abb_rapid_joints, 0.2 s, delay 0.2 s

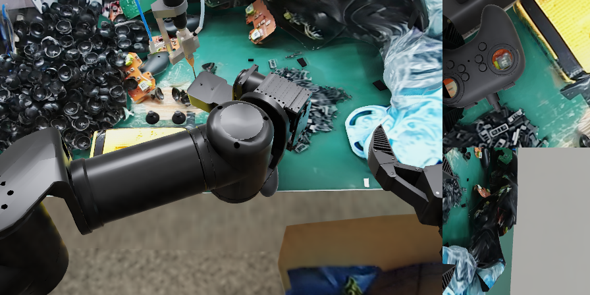R joints 1 -8 -8 -157 -18 77 3, 474 -216 205, 95 17 -25, 17 -98 -1, 94. L joints -76 7 -89 -75 166 -37 83, 493 -36 -9, 0 -1 -100, 85 -52 0, 66. Camera 180 1 710, 44 5 -90, 2 -100 -4
T_ROB_R: MoveAbsJ [0.8,-7.8,-8.2,-157.3,-18.4,76.7,2.7], vmax, fine, tool0;
T_ROB_R: g_MoveTo 94.4;
T_ROB_L: MoveAbsJ [-75.9,7.2,-88.8,-75.1,166.3,-36.6,83.3], vmax, fine, tool0;
T_ROB_L: g_MoveTo 65.9;

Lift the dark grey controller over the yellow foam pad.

T_ROB_R: MoveAbsJ [16.8,-20.7,-5.5,-149.6,-14.0,41.5,8.5], vmax, fine, tool0;
T_ROB_R: g_MoveTo 93.4;
T_ROB_L: MoveAbsJ [-78.2,11.1,-88.7,-81.0,166.7,-30.2,85.3], vmax, fine, tool0;
T_ROB_L: g_MoveTo 55.1;
